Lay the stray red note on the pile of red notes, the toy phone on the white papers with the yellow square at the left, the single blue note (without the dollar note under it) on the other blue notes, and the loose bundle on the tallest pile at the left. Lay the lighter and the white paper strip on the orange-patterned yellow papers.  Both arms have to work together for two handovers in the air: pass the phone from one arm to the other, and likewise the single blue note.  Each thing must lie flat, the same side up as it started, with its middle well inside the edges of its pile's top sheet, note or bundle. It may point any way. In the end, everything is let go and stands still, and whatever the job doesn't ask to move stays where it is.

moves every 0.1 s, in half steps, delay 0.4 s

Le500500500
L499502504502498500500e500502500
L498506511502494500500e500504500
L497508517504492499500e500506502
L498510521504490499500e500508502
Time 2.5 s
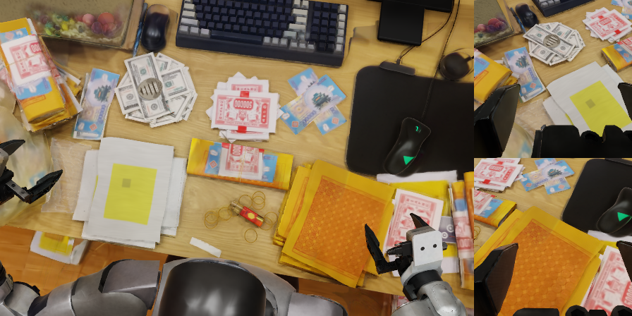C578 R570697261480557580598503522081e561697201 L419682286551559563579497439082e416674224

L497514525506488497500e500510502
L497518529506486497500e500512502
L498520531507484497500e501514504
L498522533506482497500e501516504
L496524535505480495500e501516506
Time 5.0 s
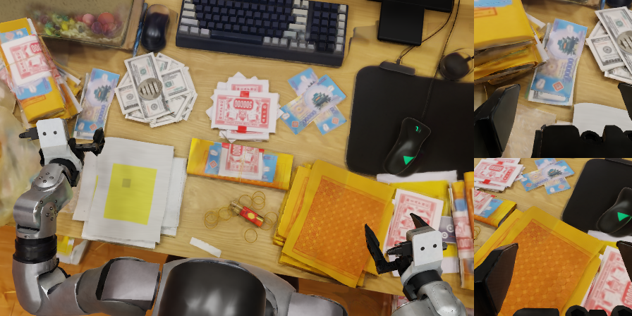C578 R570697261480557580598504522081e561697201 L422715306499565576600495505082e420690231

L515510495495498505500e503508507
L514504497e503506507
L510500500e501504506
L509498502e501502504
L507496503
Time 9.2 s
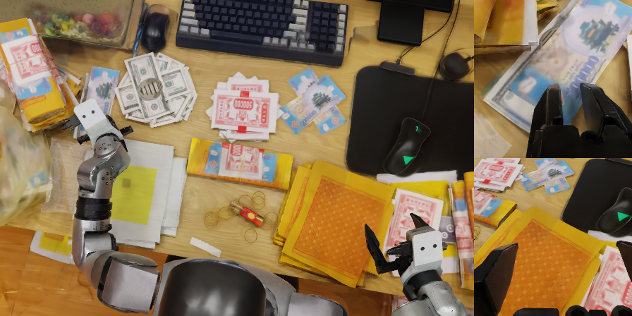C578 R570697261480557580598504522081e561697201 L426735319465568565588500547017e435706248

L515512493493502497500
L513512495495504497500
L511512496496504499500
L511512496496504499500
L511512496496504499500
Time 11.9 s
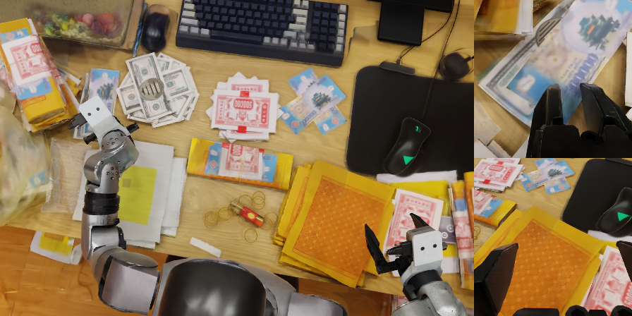C578 R570697261480557580598504522081e561697201 L429735318463572558585502553017e437707250

L486460490516538501523
L488460492516538501516
L484458493517538505523
L485456495519538505516
L487460505517522503508
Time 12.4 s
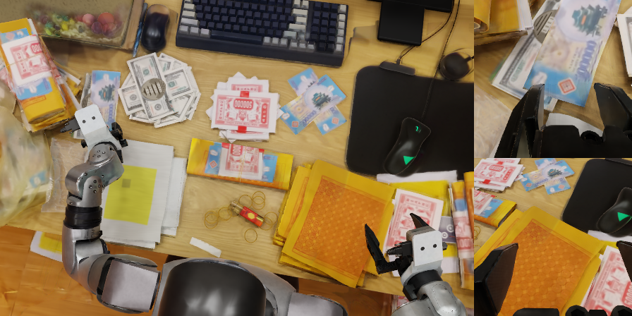C578 R570697261480557580598504522081e561697201 L428732312478573565595501531044e430703243

L488464514515508503500
L491468518513500504500
L488472514511498504500
L488474514511498504500
L486474515511498504500
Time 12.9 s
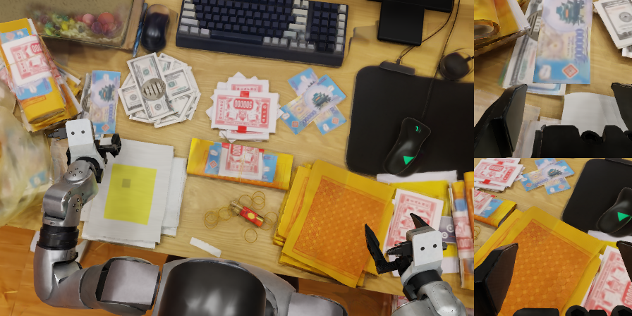C578 R570697261480557580598504522081e561697201 L427729308497570571600499506070e423696234

L490482510507498505500
L493488505
L496494503
hold
hold
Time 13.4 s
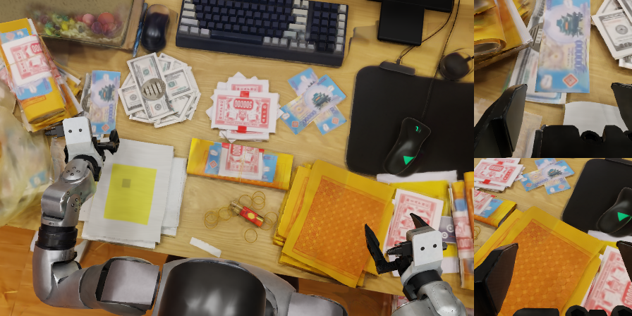C578 R570697261480557580598504522081e561697201 L426727309496567574600499506070e423696235

hold
L501520516500498500500
L500540531498494498500
L498552533496494499500
L498556523492496499500
L500546510
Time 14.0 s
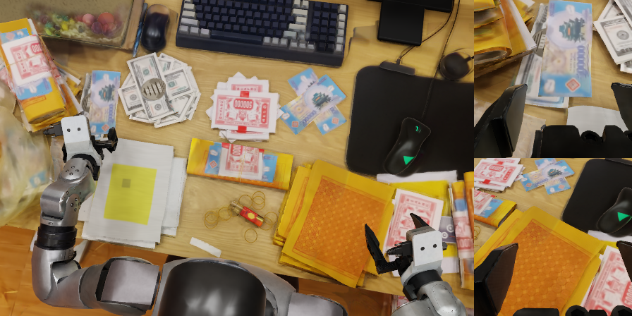C578 R570697261480557580598504522081e561697201 L426726310495566575600500507070e423696235

L500538502
L504524497
L504512499
L504508499500502500478
L506508499500502500478
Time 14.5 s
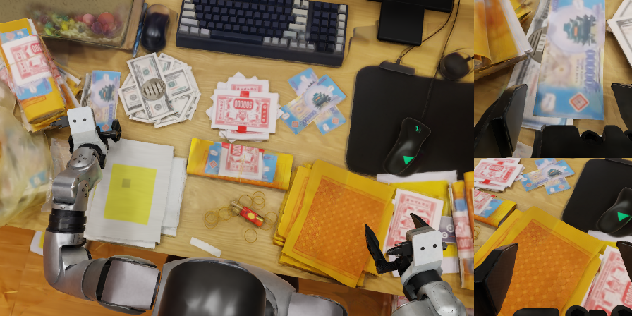C578 R570697261480557580598504522081e561697201 L425734316492567573599500511070e426699241

L506508499500502498487
L506508497498502498487
L503508495498502498487
L505496495498496500490
L507486497498490500490
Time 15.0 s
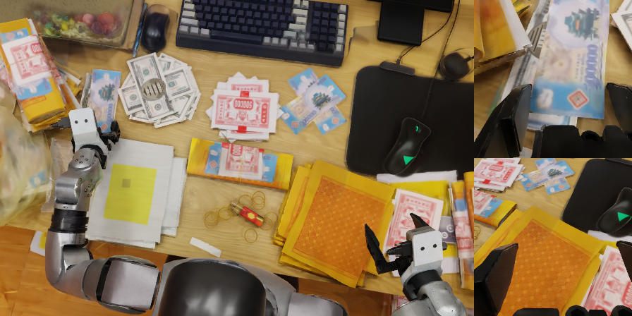C578 R570697261480557580598504522081e561697201 L425735316492567574599501510062e426700240

L507472497498484498490
L506460501500480498490
L508444501502486500490
L510438498502494500490
L527442491502512500490
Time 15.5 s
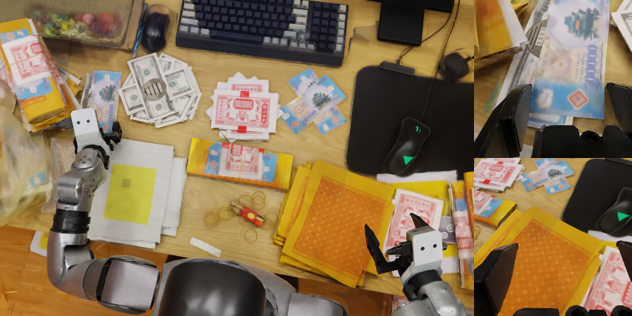C578 R570697261480557580598504522081e561697201 L426735316489568573599501514062e427700241

L540446486502524500490
L548460485502532500490
L542474486502532500490
L537482489502530500490
L521486494502518500490
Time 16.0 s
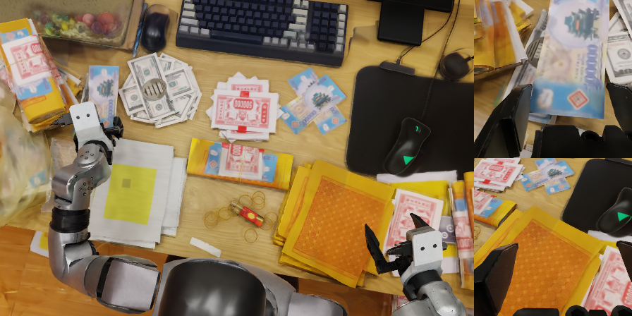C578 R570697261480557580598504522081e561697201 L430724315488568572599501516062e427700243

L516488497502514500490
L514490497502512500490
L511490496502512502490
L509490496502510502490
L508490499502510502490
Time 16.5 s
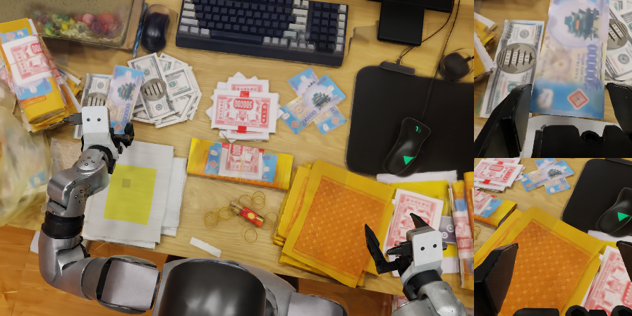C578 R570697261480557580598504522081e561697201 L438720312503568573600500496062e424697242

L508490499502510500490
L506490499502510502490
L506490499502508502490
L502492500
L498494500
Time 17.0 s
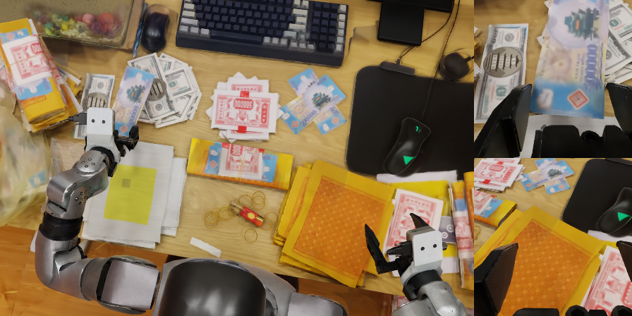C578 R570697261480557580598504522081e561697201 L441719311511568572599499486062e424696241

L494494501
L494494503
L494496503
L494496503
L496496503
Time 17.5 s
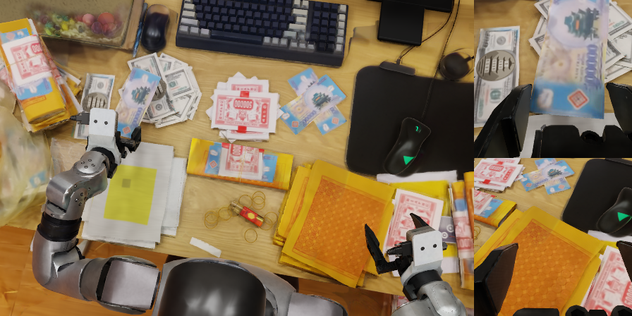C578 R570697261480557580598504522081e561697201 L443719311514568572598499481062e423695241

L496496501
hold
hold
hold
hold
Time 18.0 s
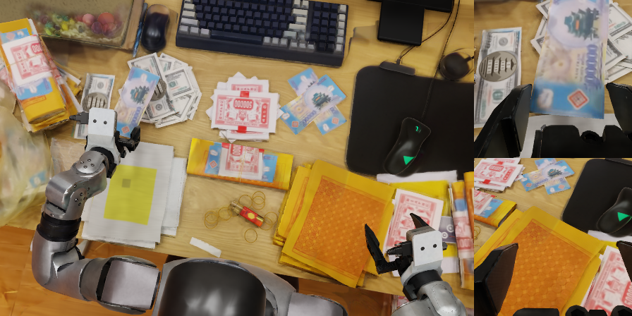C578 R570697261480557580598504522081e561697201 L442718311514568572598500482062e423695241

L505498503e500500502
L518496509504508497490e501500506
L535492516507516497490e502500512
L553488521512526498490e503500518
L570480526516536499490e504500524
L586476525520544500490e505498528
L597474519523552502490e507496529
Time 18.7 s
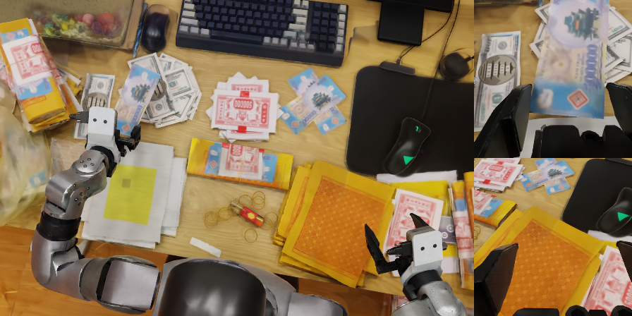C578 R570697261480557580598504522081e561697201 L444717312516566573598499479062e423694242

L605476507523560504490e508496531
L609476496524566508490e508494533
L610480481523570512490e508492533
L608486468521572516490e508490533
L598494457520572521490e510490531
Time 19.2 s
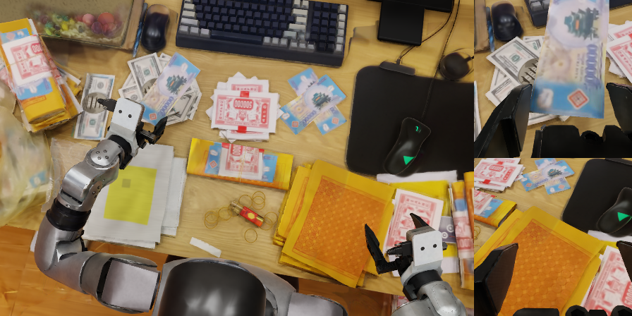C578 R570697261480557580598504522081e561697201 L460712317540556573587503451062e424694247

L586502447519570523490e509490529
L571510444515564524490e509490525
L555514445513558524490e506490521
L540516452510550521490e505492517
L526514463507538517490e505494513
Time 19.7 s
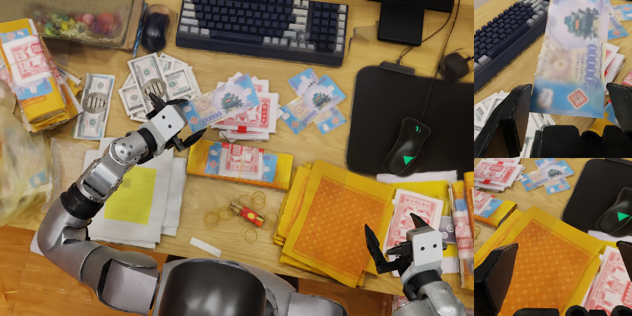C578 R570697261480557580598504522081e561697201 L483708312569551552549520415062e426692254

L516510477506524511490e504496509
L508504490503512506490e503498506
L506500497502504502490
L504496501
L504496501
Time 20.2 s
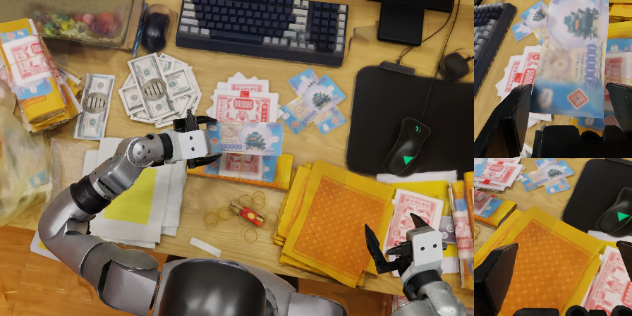C578 R570697261480557580598504522081e561697201 L492711302576559527511530405062e427690258

L503496504
L503496504
L503498504
hold
hold
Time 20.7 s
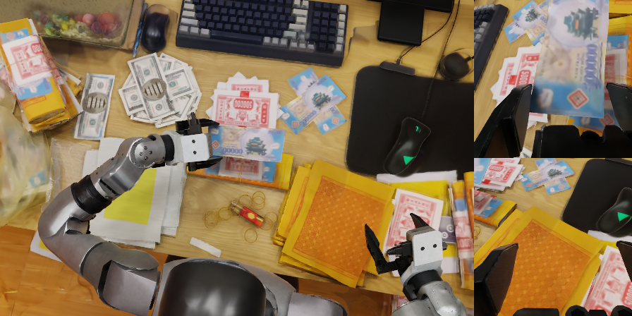C578 R570697261480557580598504522081e561697201 L493711301576560525507531405062e427690258

R498500502e500500502
R492502512502494500500e503502507
R484504525502486500500e505506517
R472506538504476499500e509508529
R464510549504470499500e511508537
R458510557506464497500e512508543
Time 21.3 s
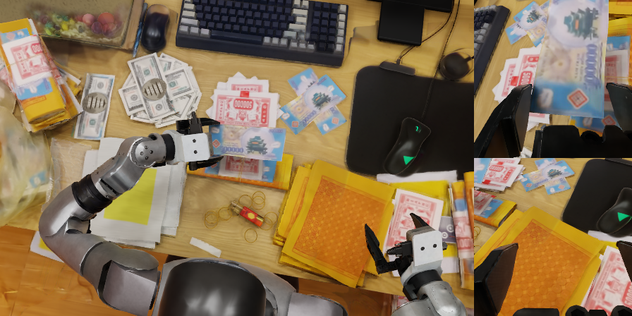C578 R569697261480557580597504522081e561697202 L493711301576560526507532405062e427690258

R447510563507458495500e513508550
R435510567507452493500e513506557
R427510568508450488500e512502563
R421512566508448486500e510498565
R414512561509446484500e508496566
